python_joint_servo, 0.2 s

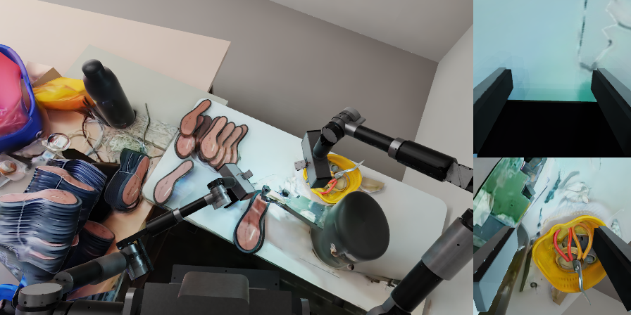R joints -132 -68 -54 101 -46 60 -55, 465 -253 327, 1 0 -100, 99 17 1, 44. L joints -109 -102 148 -78 -4 62 -10, 538 -80 21, 37 -45 -81, -77 -63 0, 46. Camera 67 -25 1356, 39 1 -92, 6 -100 2
right.servo_j([-2.309, -1.187, -0.934, 1.756, -0.806, 1.044, -0.957])
right.gripper.move(0.044)
left.servo_j([-1.903, -1.783, 2.590, -1.354, -0.069, 1.084, -0.178])
left.gripper.move(0.046)

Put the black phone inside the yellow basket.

left.servo_j([-1.869, -1.771, 2.591, -1.427, -0.023, 1.191, -0.255])
